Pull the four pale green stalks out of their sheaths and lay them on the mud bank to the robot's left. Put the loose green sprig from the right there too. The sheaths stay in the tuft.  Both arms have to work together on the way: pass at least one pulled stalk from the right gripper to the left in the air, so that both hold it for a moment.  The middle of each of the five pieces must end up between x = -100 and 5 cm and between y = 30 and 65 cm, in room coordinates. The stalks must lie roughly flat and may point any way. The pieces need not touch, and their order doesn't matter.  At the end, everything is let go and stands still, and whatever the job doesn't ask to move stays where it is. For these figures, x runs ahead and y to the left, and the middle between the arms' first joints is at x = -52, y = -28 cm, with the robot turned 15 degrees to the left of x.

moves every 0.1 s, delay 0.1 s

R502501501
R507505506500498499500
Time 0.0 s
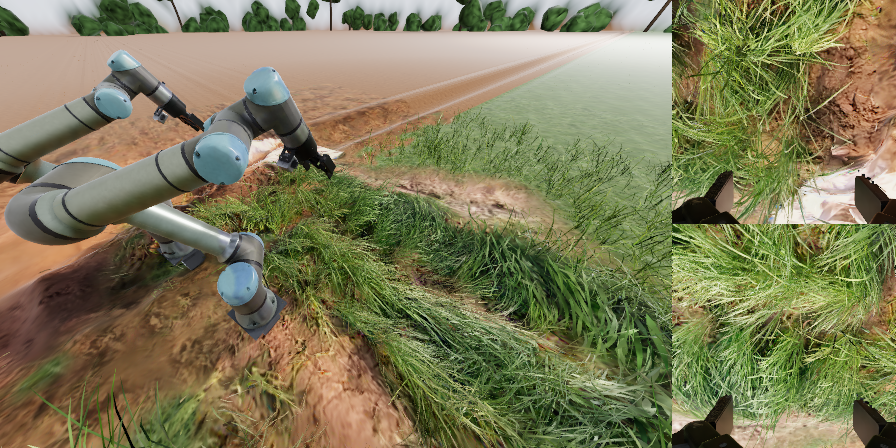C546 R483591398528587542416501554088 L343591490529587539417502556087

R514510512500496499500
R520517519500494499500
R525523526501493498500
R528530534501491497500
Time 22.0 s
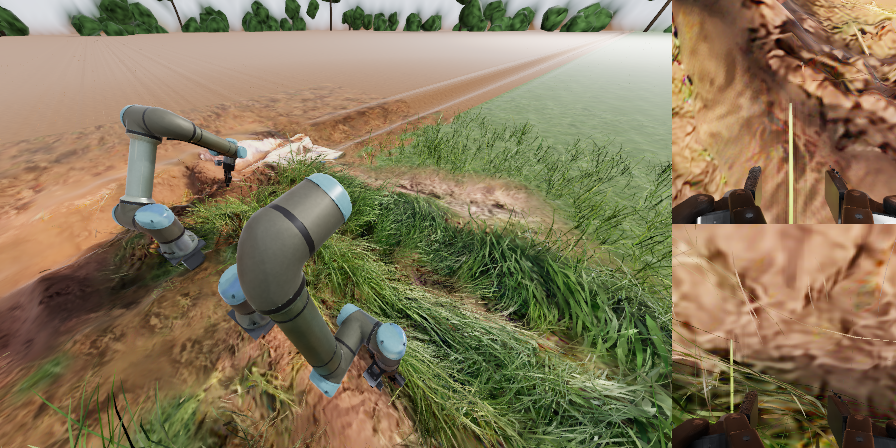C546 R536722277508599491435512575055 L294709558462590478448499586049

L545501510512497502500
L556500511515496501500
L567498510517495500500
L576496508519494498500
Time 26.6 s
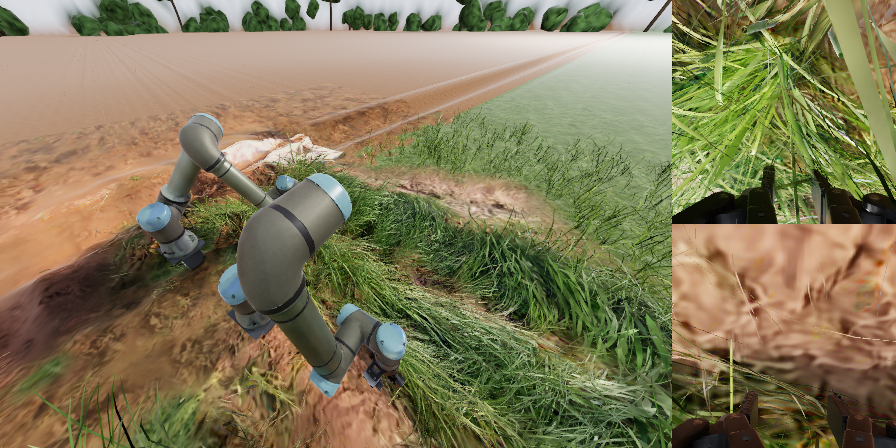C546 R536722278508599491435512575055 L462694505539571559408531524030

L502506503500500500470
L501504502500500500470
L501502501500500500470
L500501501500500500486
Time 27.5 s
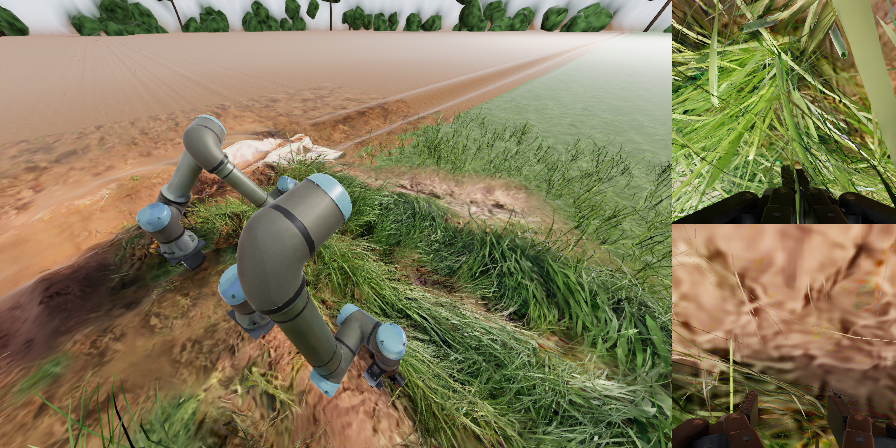C546 R536722278508599491435512575055 L463696507540570559408531524005

L497488502
L497487502
L496482503
L496483504
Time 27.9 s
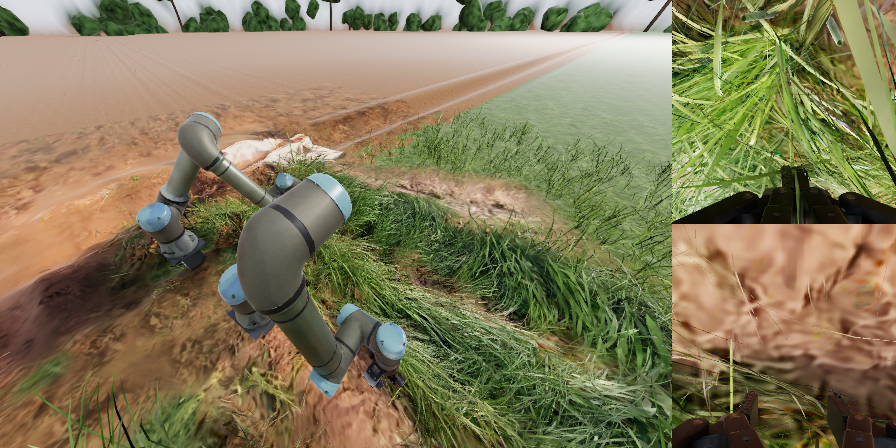C546 R536722278508599491435512575055 L461691507540570559408531524005

L495483504
L495483503
L495483503
L496483503
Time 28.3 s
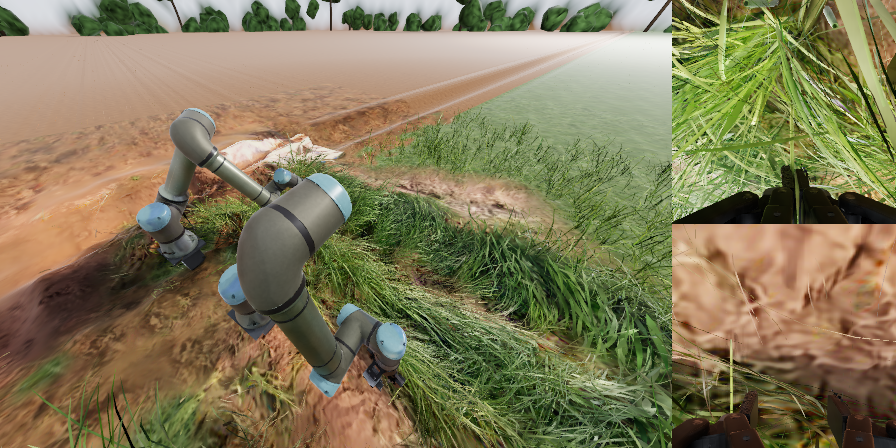C546 R536722278508599491435512575055 L460686509539570559408531524004

L496484503
L496483503
L495483503
L495483503
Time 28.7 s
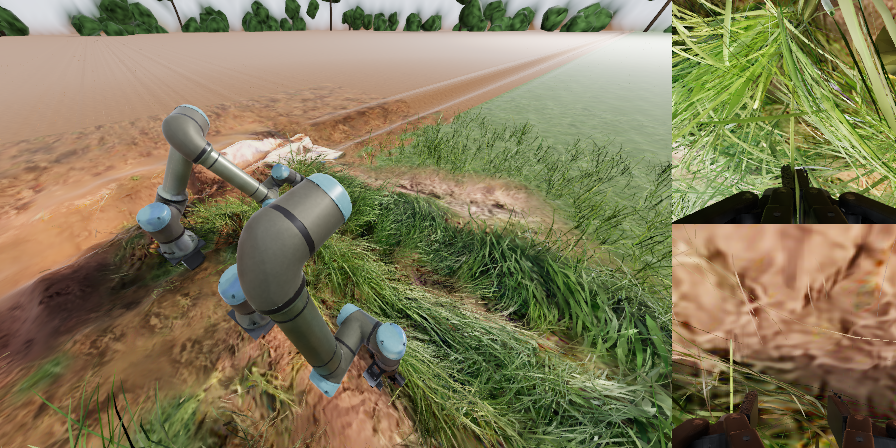C546 R536722278508599491435512575055 L458680510539570559408531524005

L497489501
L499495500
hold
hold
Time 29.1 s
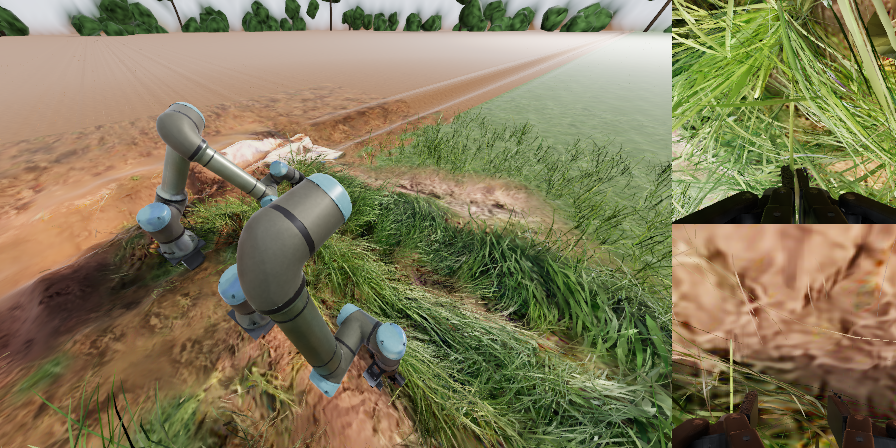C546 R536722278508599491435512575055 L457677510539570559408531524005

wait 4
L499501502500501501495
L495504509500501504495
L489509520500501508495
L483514531501501513495
L476520540500502517495
L468523547500502520495
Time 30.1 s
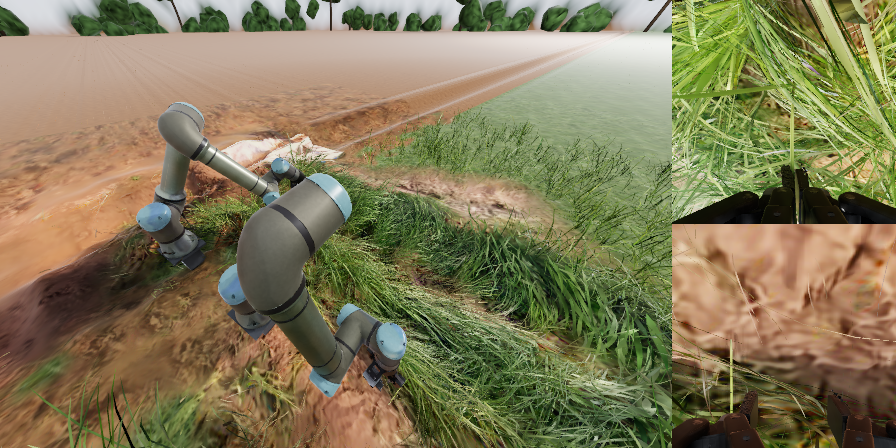C546 R536722278508599491435512575055 L453680518532574559406520526004

L459526553498503523495
L450528557497504526495
L441529560494505528495
L432529560492506528495
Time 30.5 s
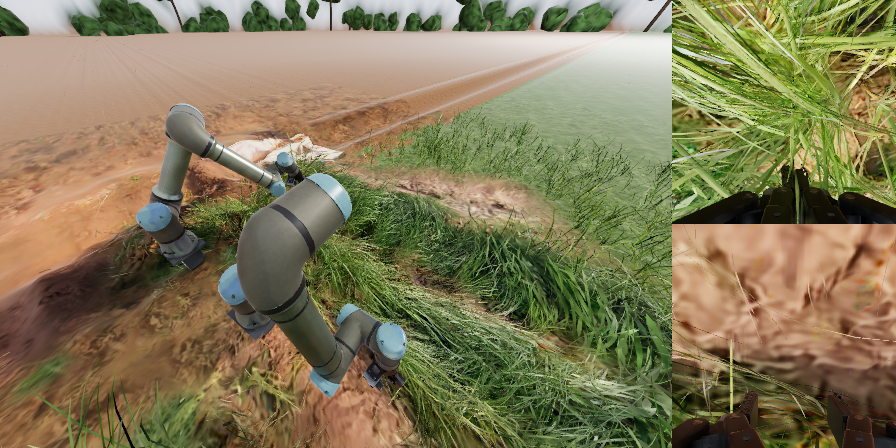C546 R536722278508599491435512575055 L437689537511582556405492530004

L424528559488506528495
L416527555486507528495
L409524551482507528495
L403522544480508526495
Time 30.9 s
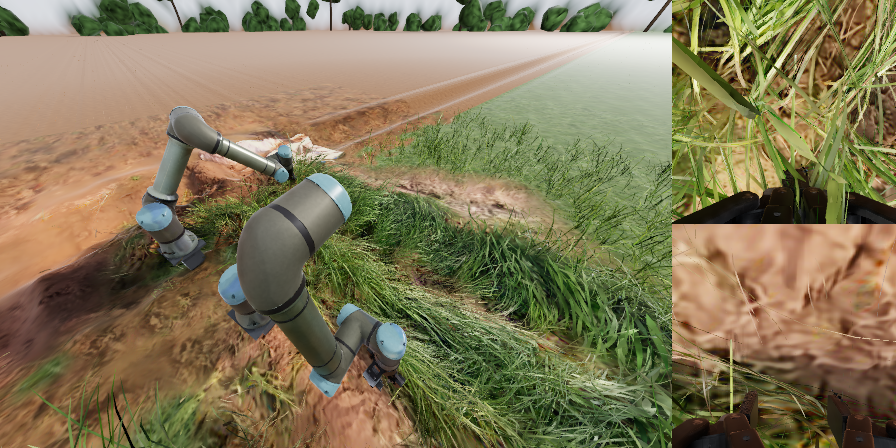C546 R536722278508599491435512575055 L409699558483589543416464541004

L400518538477508524495
L398516530475508521495
L398511523473507519495
L400508515473506515495
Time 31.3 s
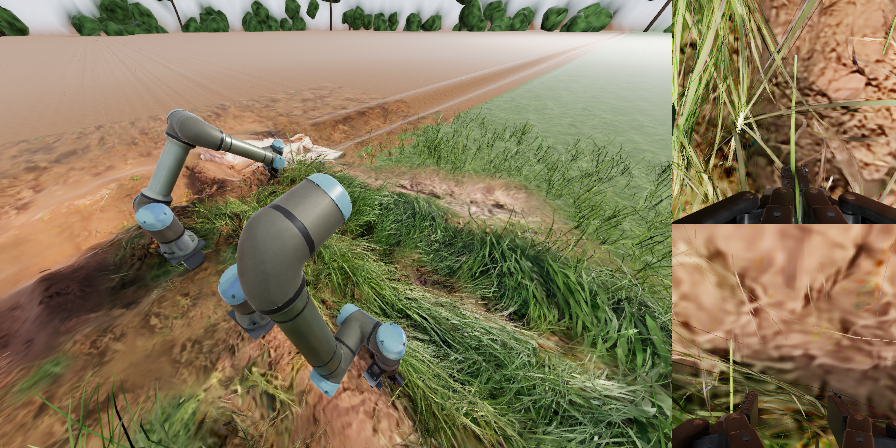C546 R536722278508599491435512575055 L376704571462590522432456559004

L404504509473506512495
L408502503473505509495
L416499498473504507495
L424498495475503505495
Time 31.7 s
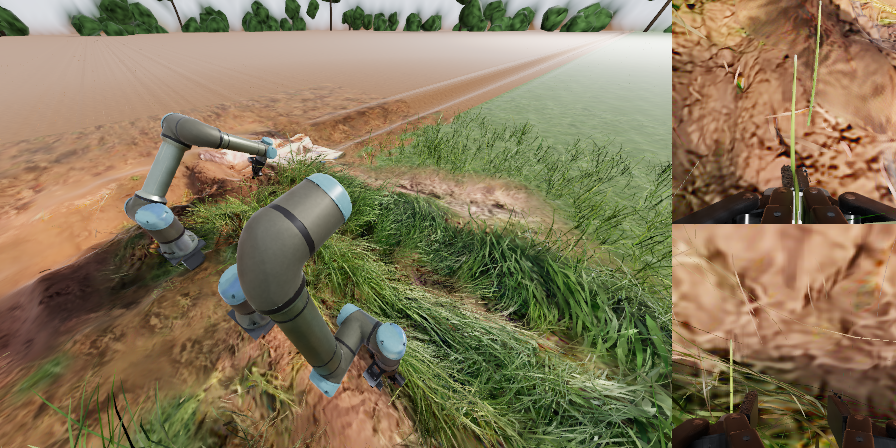C546 R536722278508599491435512575055 L337705575446584492445472578004

L434497493478503502495
L443496492481502501495
L455496492485502500495
L467497494489501500495
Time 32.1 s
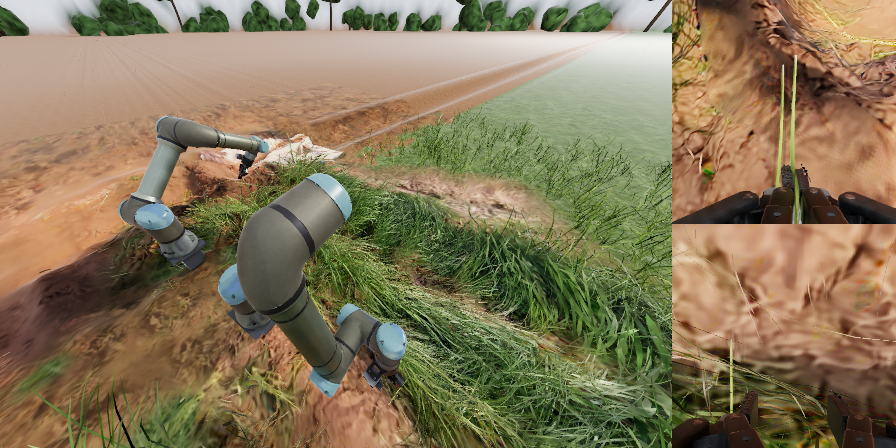C546 R536722278508599491435512575055 L313703572443577471448493585004

L480500496493501500495
L491501498497500500495
L497502499
hold
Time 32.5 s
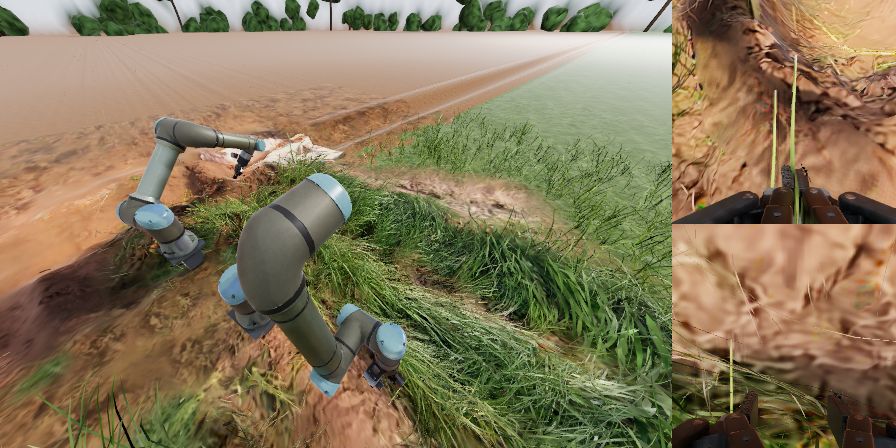C546 R536722278508599491435512575055 L306703571443574466449500586004

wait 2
L500506501
L500512501
L500517500500500499495
L500517499
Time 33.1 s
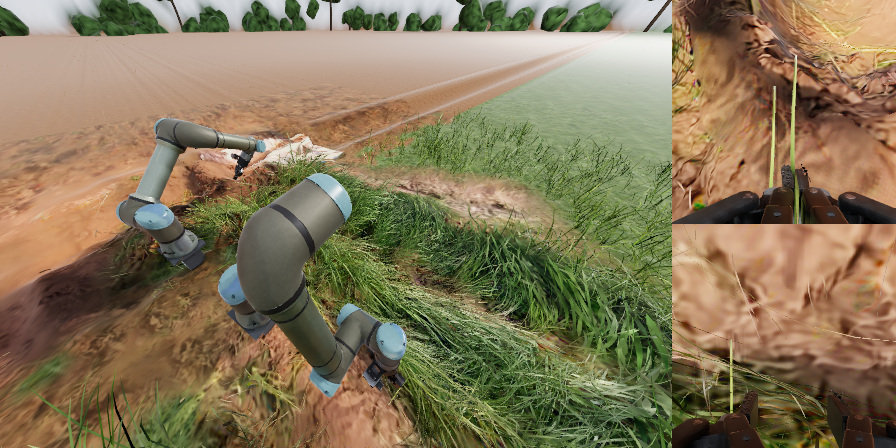C546 R536722278508599491435512575055 L306705571443575466449500586004

L499516499
L499514499500500499495
L499513499
L500510499
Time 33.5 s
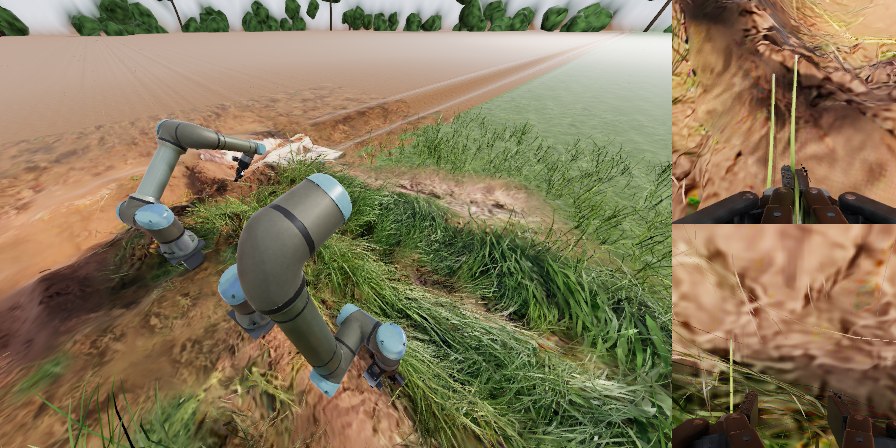C546 R536722278508599491435512575055 L306710571444576467449500586004

L500509499
L500509499
L500508499
L500505499500500500514
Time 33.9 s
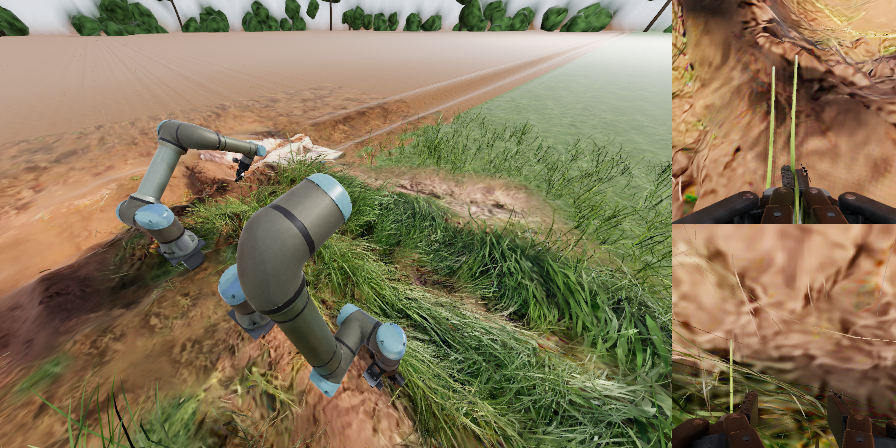C546 R536722278508599491435512575055 L306712571444576467449500586004

L500503499500500500511
L500503499500500500511
hold
L500496499
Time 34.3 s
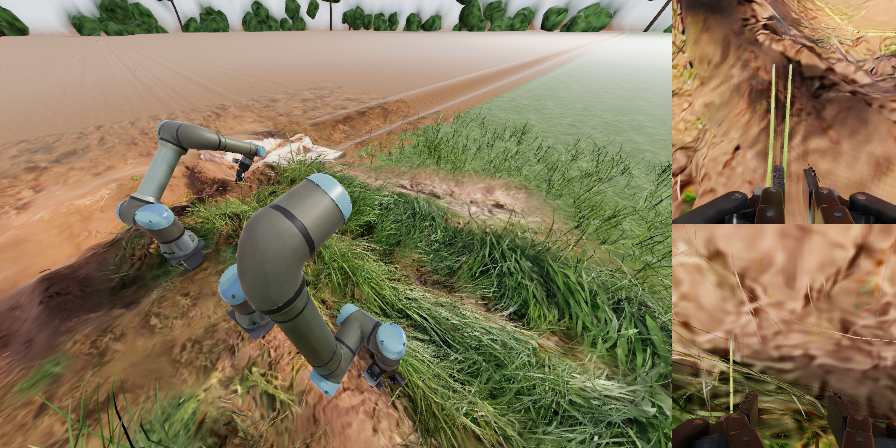C546 R536722278508599491435512575055 L306713571444576467449500586015

L500489499
L500489500
L501488501500500500534
L501487501500500500534
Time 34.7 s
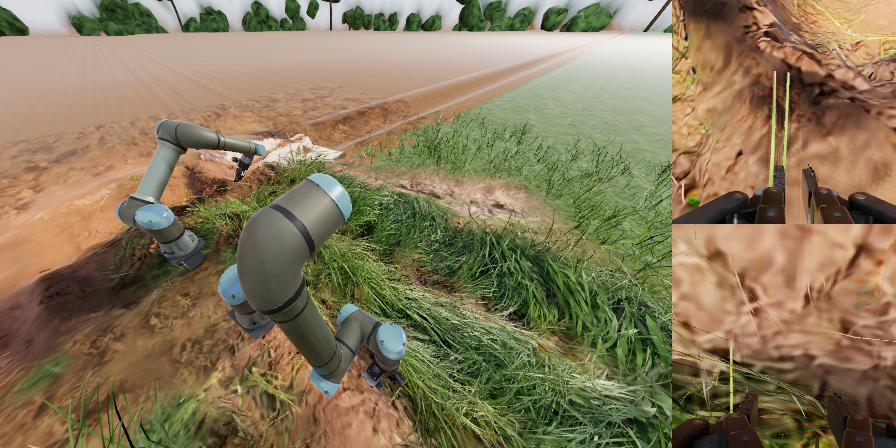C546 R536722278508599491435512575055 L306711571444576466449500586015

L500489500500500500534
L501494501501500500521
L501498501501500500508
hold
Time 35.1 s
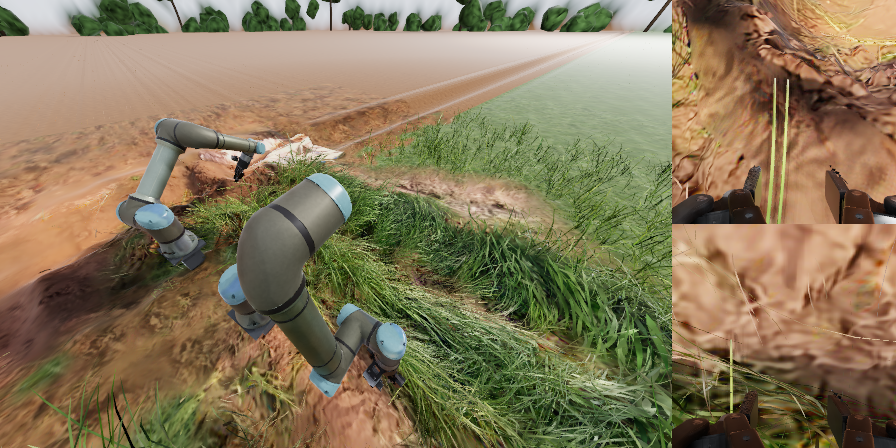C546 R536722278508599491435512575055 L306708571444576466449500586050

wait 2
L503500501
L514503503503500498500
L530506506507500497500
L548510507510499495500
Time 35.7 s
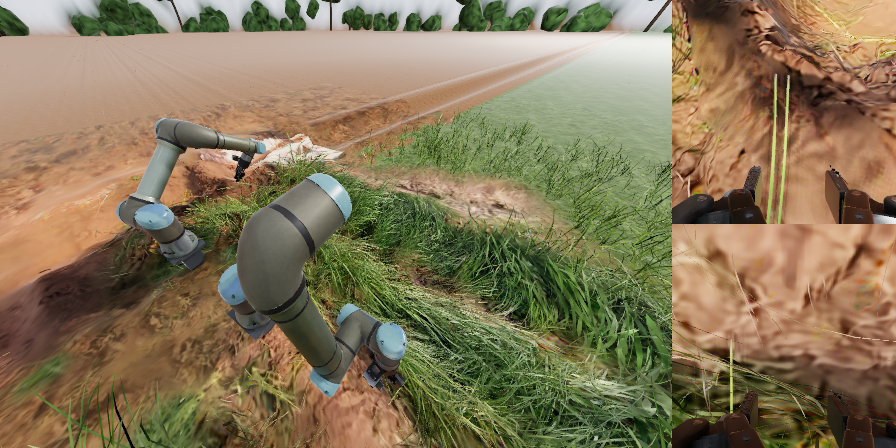C546 R536722278508599491435512575055 L309708572445577469449498586050

L563510508513499493500
L577511508515499490500
L590510506517499488500
L601509502518499486500
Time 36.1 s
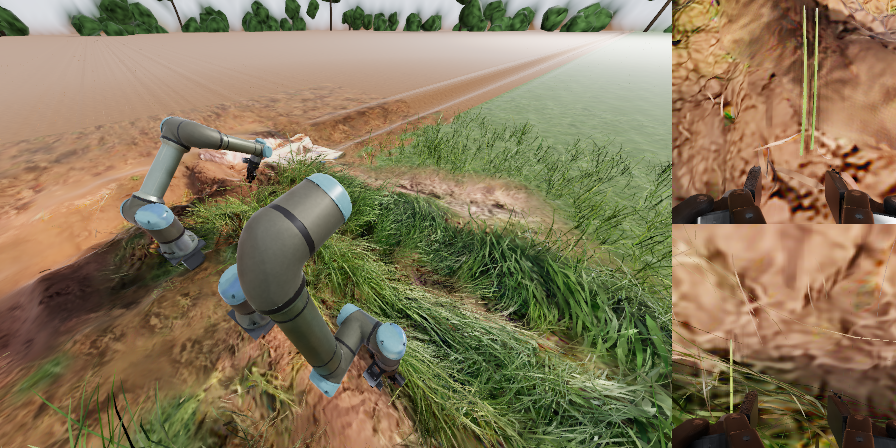C546 R536722278508599491435512575055 L329712574452585480448490585050

L611506497518499483500
L619502490518500481500
L625497483516500478500
L627492473515500477500
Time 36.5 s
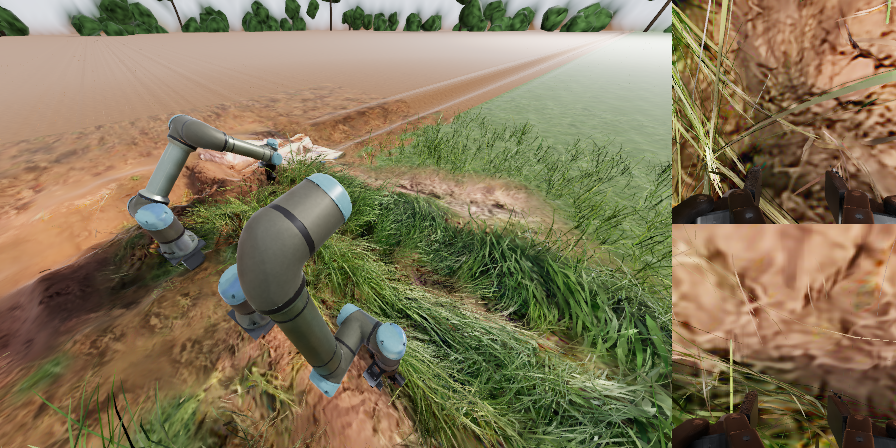C546 R536722278508599491435512575055 L375714573474597503443482580050

L627487464512500475500
L624482454511501474500
L618477447508502474500
L611473440506503474500
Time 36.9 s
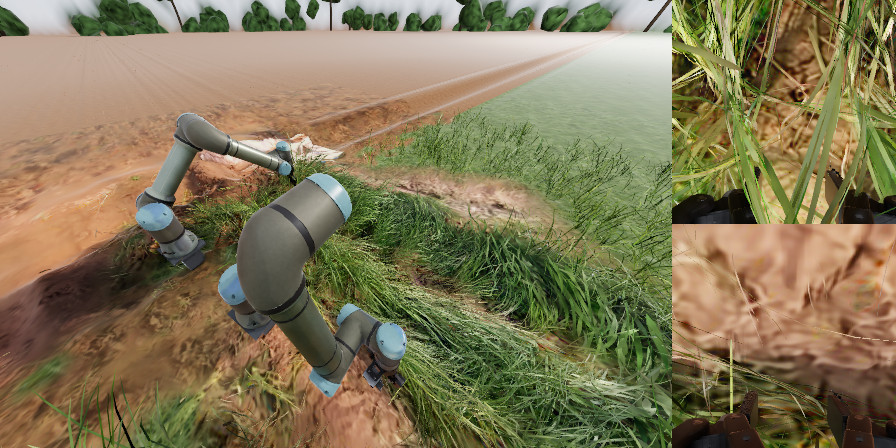C546 R536722278508599491435512575055 L421709559506598519439488578050

L602470435503504475500
L590469431502505476500
L578468432500505478500
L565470435499505480500
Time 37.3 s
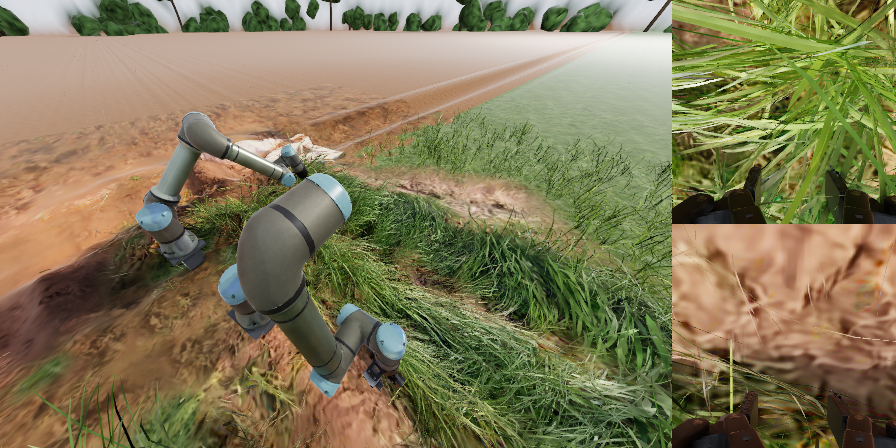C546 R536722278508599491435512575055 L458698535537590522442504581050

L552473442498504483500
L539477451498504487500
L528482463498503490500
L517489477499502494500
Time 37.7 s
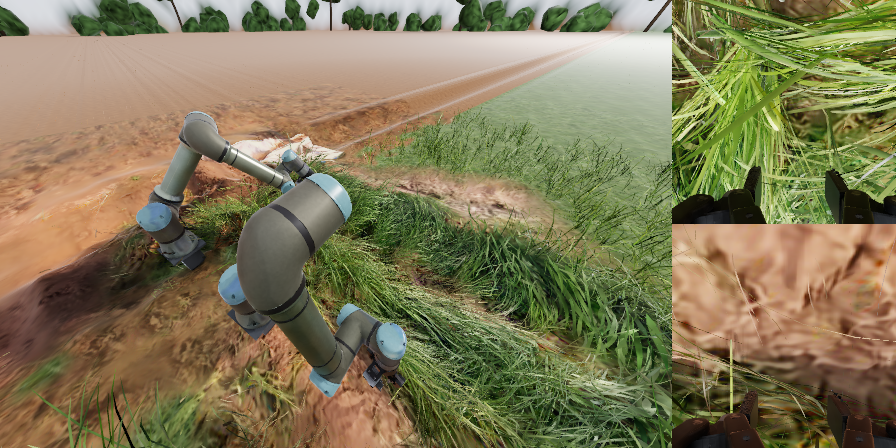C546 R536722278508599491435512575055 L476688514556581518448517584050

L507496490
L501499498
L500499500
hold
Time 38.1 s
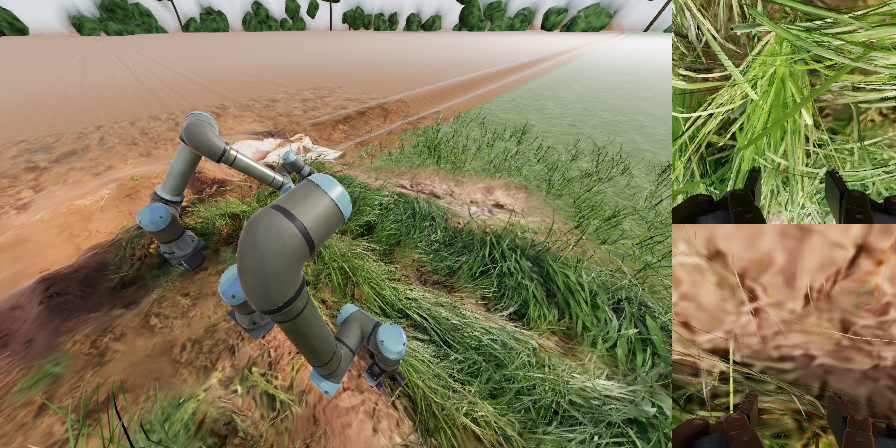C546 R536722278508599491435512575055 L479687510559579517450520584050

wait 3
L504505501500500500480
L507510502500500500480
L510514503500500500480
L510515502
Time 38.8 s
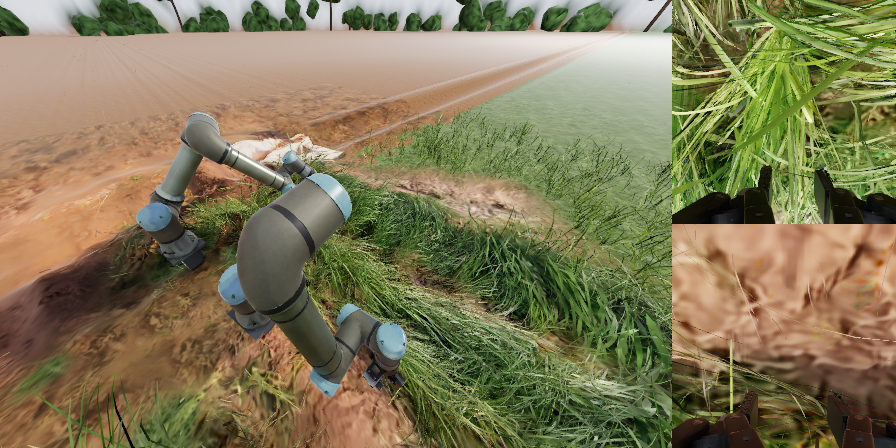C546 R536722278508599491435512575055 L481688511559579517450520584032

L510514502
L510515502
L510515502
L510515502
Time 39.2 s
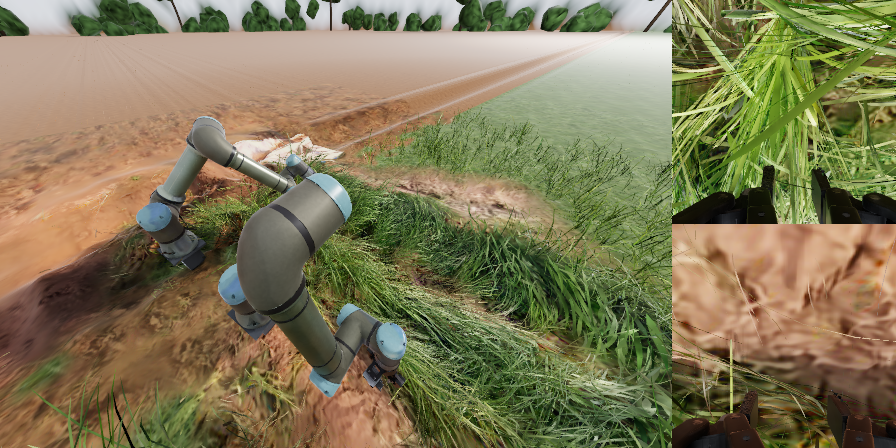C546 R536722278508599491435512575055 L484693512559579517450520584030

L509514501
L508513501
L507511501
L504507501500500500470
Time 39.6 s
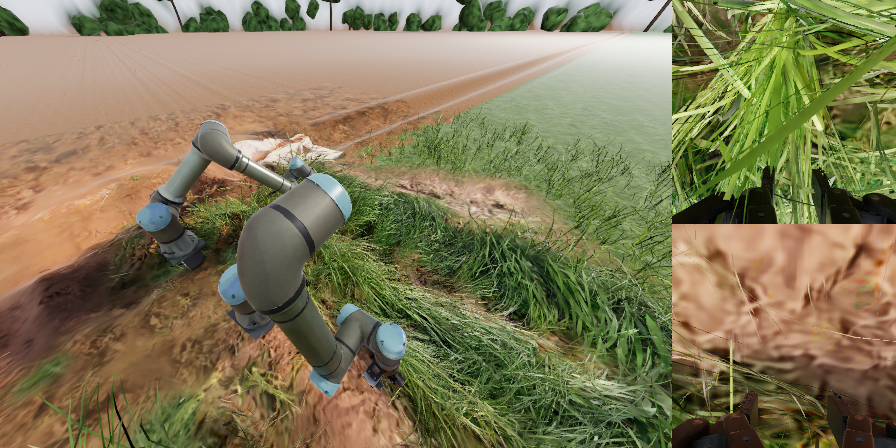C546 R536722278508599491435512575055 L487697512559579517450520584030

L502505500500500500470
L501503499500500500471
L500503499500500501487
L500503499500500501493
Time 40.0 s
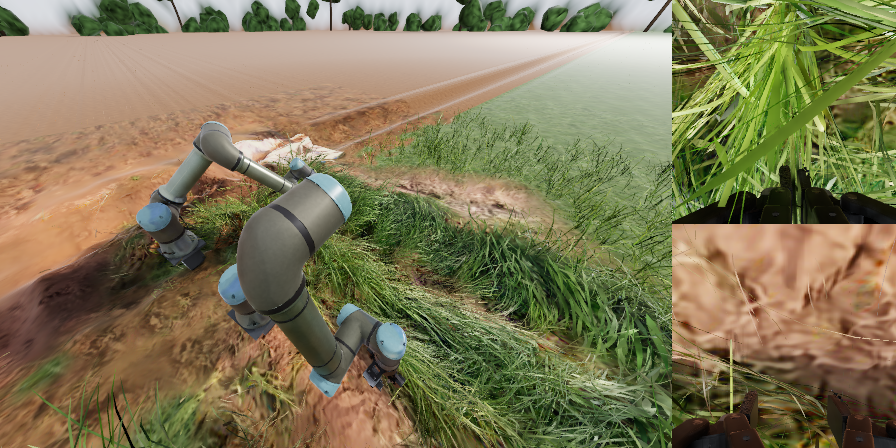C546 R536722278508599491435512575055 L488698513560578517450520584007

L500503499500500501493
L501497501500500500494
L501491502
L501491502
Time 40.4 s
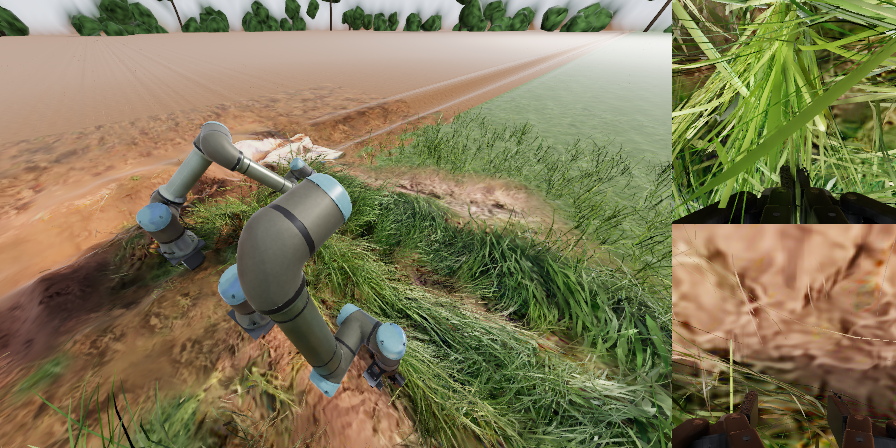C546 R536722278508599491435512575055 L488697513559579517450519584006

L502487504
L502487505
L502483506
L502483505
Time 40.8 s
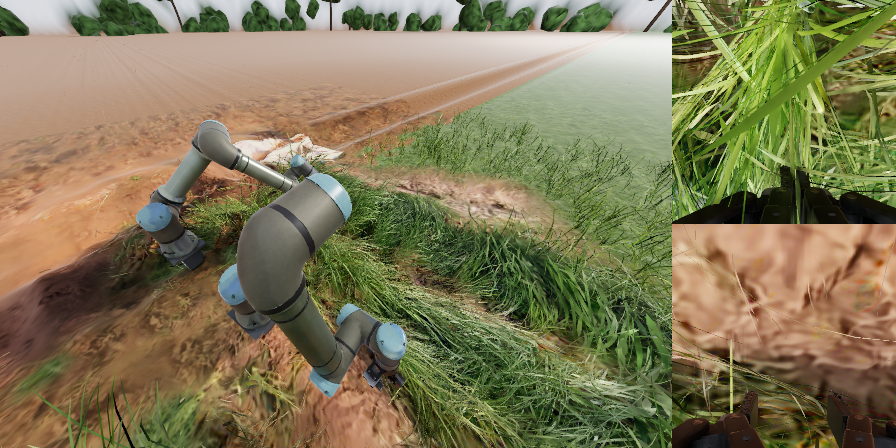C546 R536722278508599491435512575055 L489693514559579517450519584006

L503483505
L503483505
L503483505
L503482505
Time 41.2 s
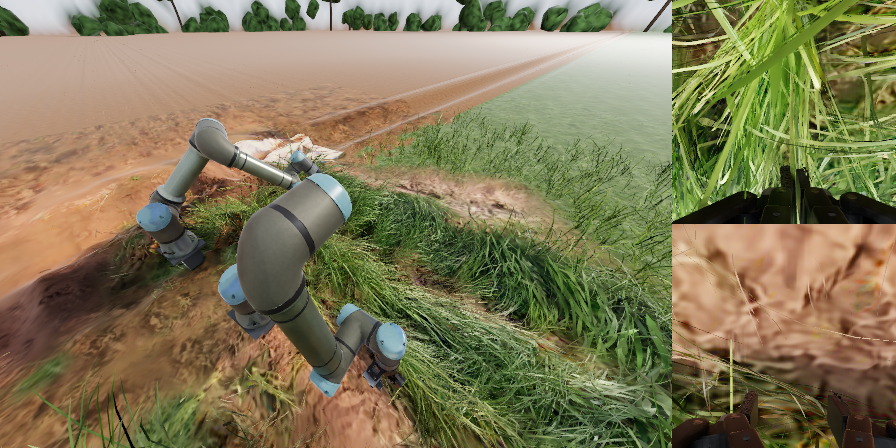C546 R536722278508599491435512575055 L490689516559579517450519584006

L503482506
L502483506
L502483506
L502483505
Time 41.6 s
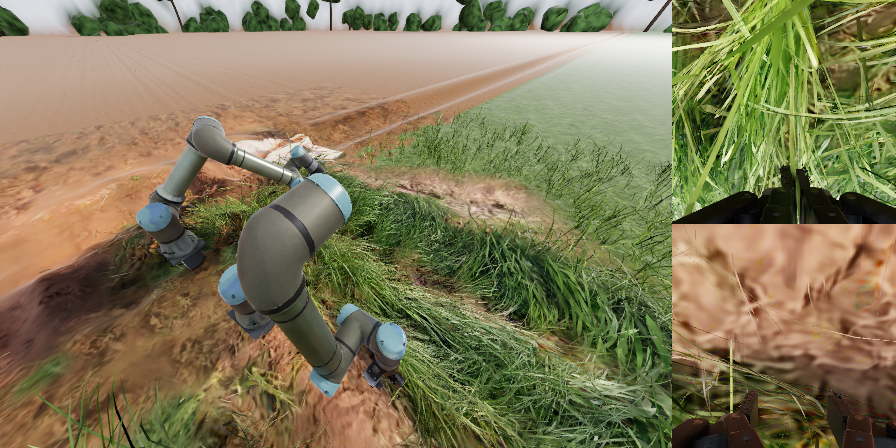C546 R536722278508599491435512575055 L491682518559579517450519584005

L502488503
L501494501
hold
hold
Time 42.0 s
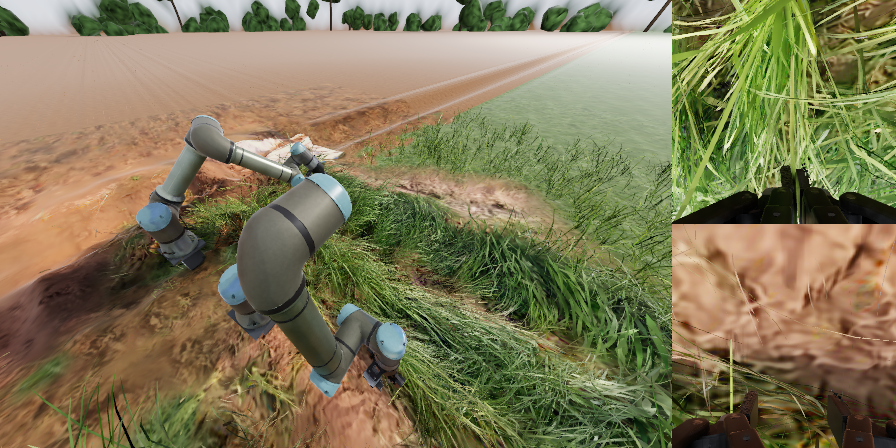C546 R536722278508599491435512575055 L491679519559579517450519584005

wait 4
L496502505500500501495
L486507517500499504495
L470515535501497509495
L452524552502496514495
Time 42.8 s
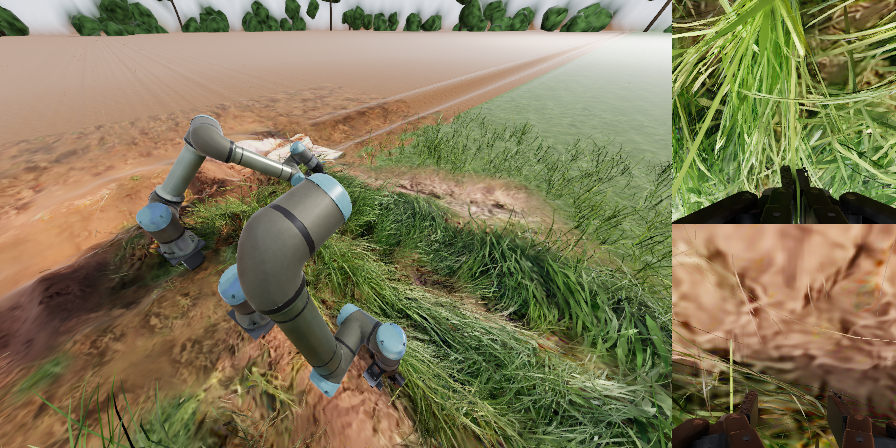C546 R536722278508599491435512575055 L488680522557580518449518584005

L433532565502495518495
L415537573501495521495
L397539577500495525495
L381538576498496527495
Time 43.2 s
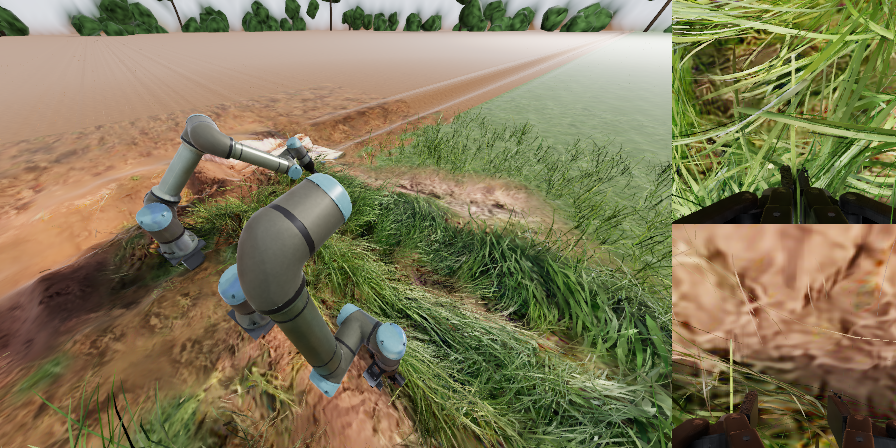C546 R536722278508599491435512575055 L462690546536591522441503581005

L366536570495496529495
L355532561492497529495
L405520535494498519495
L401517528493499518495
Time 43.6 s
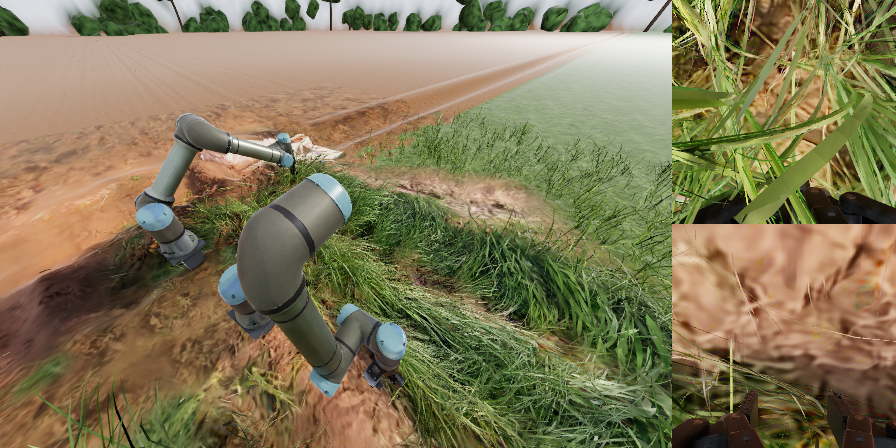C546 R536722278508599491435512575055 L415701571501598517439487579005

L383515524489500521495
L399513520490500518495
L402508511489500516495
L390506505486500517495
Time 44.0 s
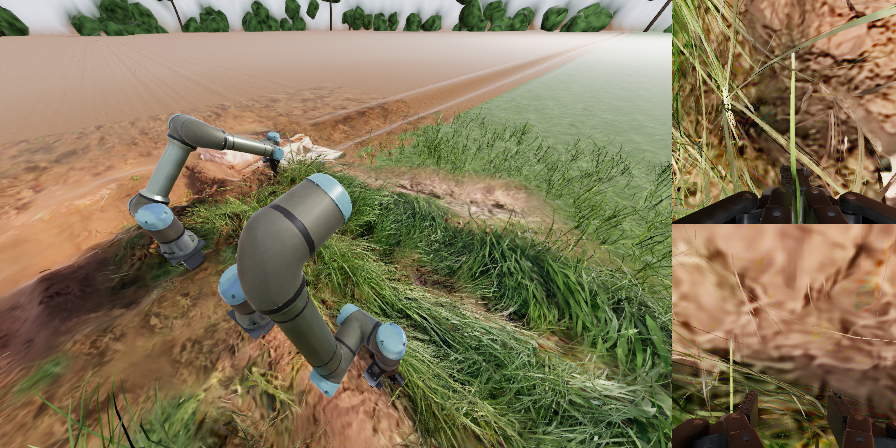C546 R536722278508599491435512575055 L380705579480598507443483580005

L355503502480501521495
L370498493479501518495
L384495487480501514495
L401493485482501511495
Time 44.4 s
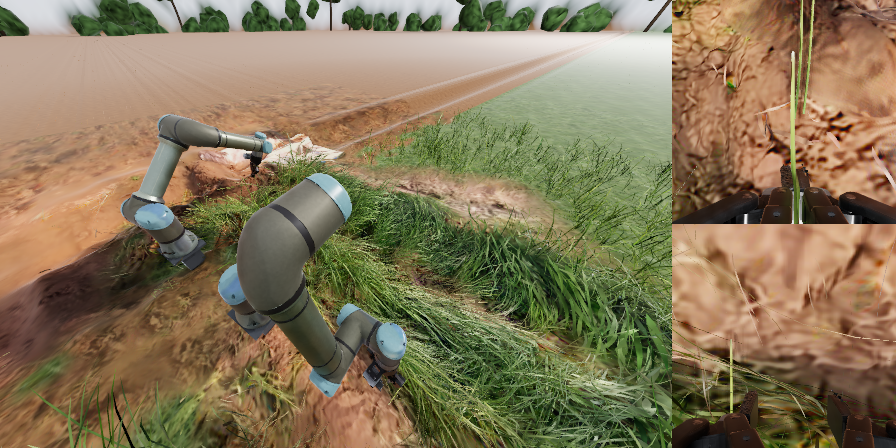C546 R536722278508599491435512575055 L332705579457589485447489584005

L421493485485501508495
L442494487488501506495
L465498491493501504495
L485501496497501502495
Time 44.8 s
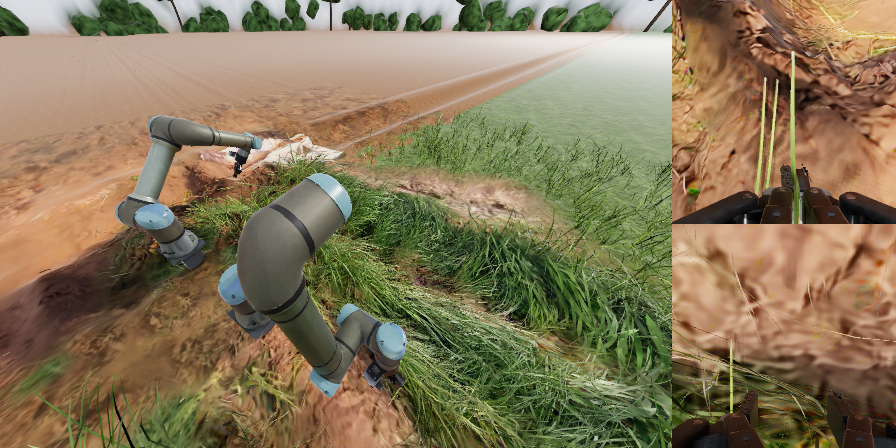C546 R536722278508599491435512575055 L305702575448580470448499586005

L496502498
hold
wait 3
L500507500500500499495
L500513500501500498495
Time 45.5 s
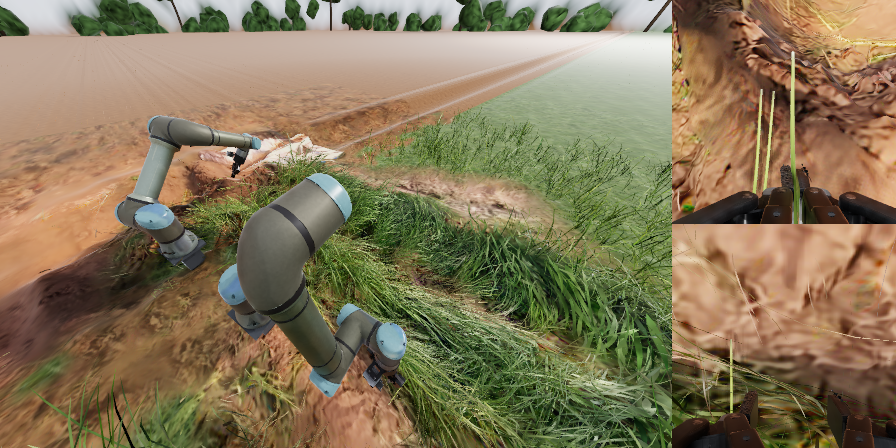C546 R536722278508599491435512575055 L302702574447579469449500586005

L500518499501500497495
L500518498501500497495
L500516499
L500514499501500498495
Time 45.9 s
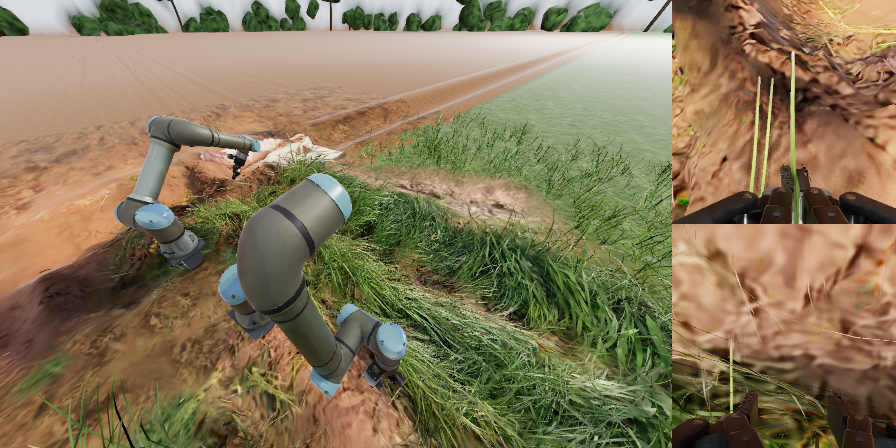C546 R536722278508599491435512575055 L302707574450582471449500586005

L500513499
L500510499501500498495
L501508500
L500509499
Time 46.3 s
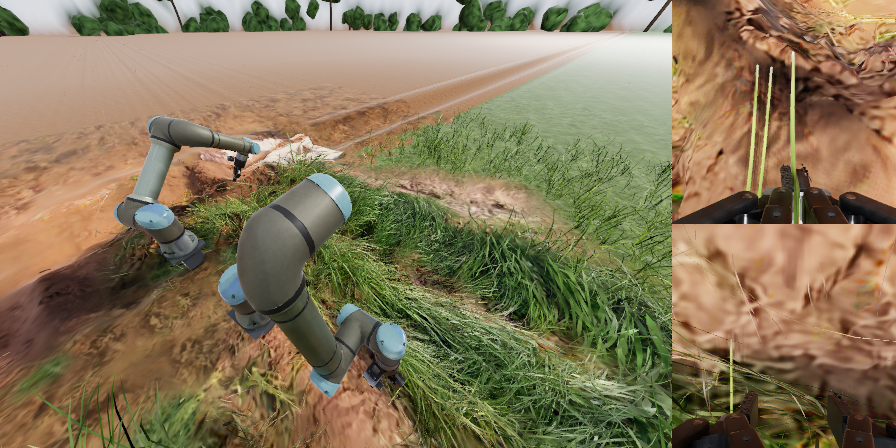C546 R536722278508599491435512575055 L302710574452583472449500586005

L500506499
L500505498499499500514
L500503498499499500511
L500502499499500500511
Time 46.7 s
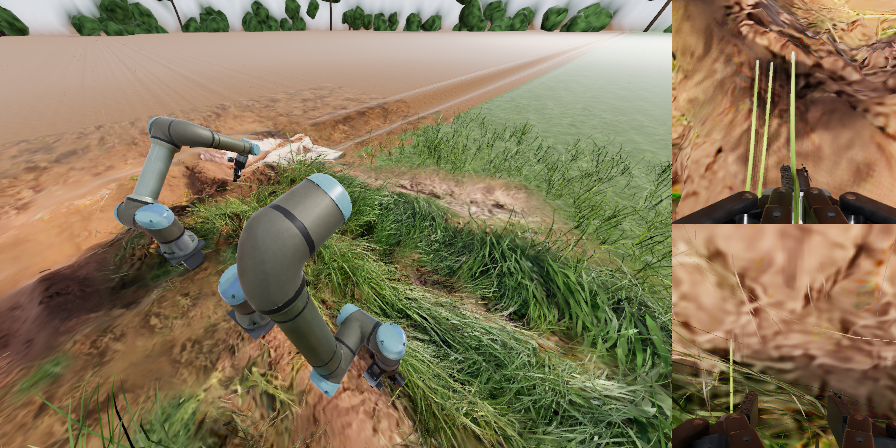C546 R536722278508599491435512575055 L302712574452583472449500586010

L500502500
L500496500
L501490500
L501490500
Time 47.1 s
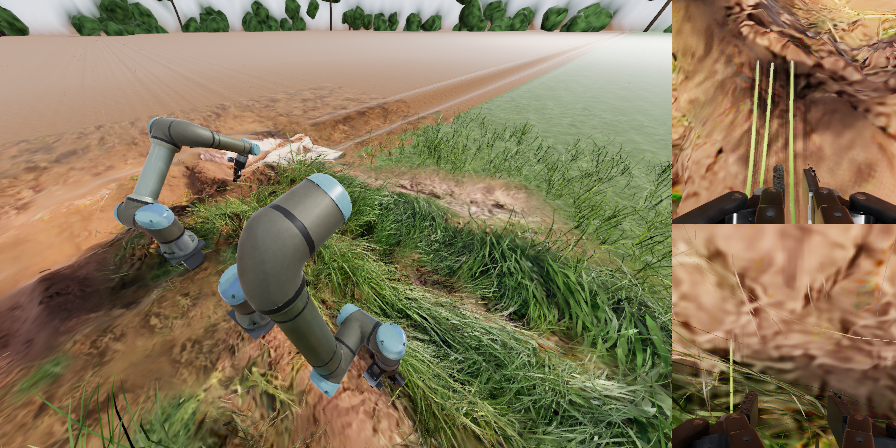C546 R536722278508599491435512575055 L302712574452583471449501586016

L501487501501500500533
L501486501501500500533
L501487500500500500533
L501494500500500500520
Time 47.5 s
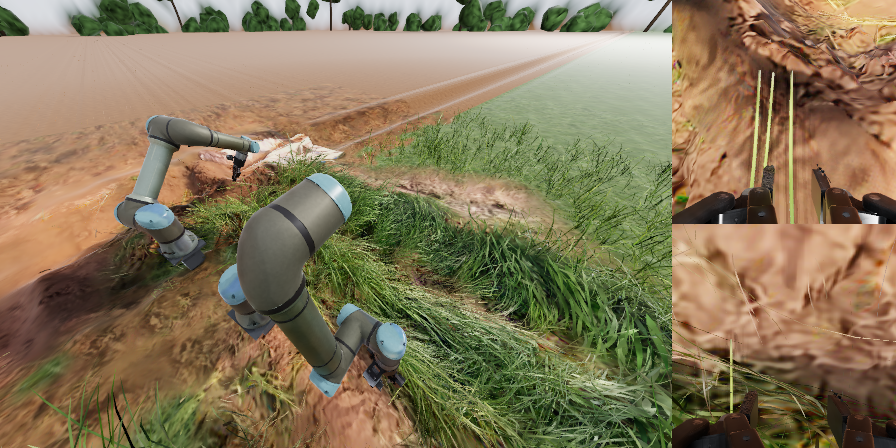C546 R536722278508599491435512575055 L302708574452583471449500586036

L501498501500500500507
hold
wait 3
L504500501501500500500
L516502504503501499500
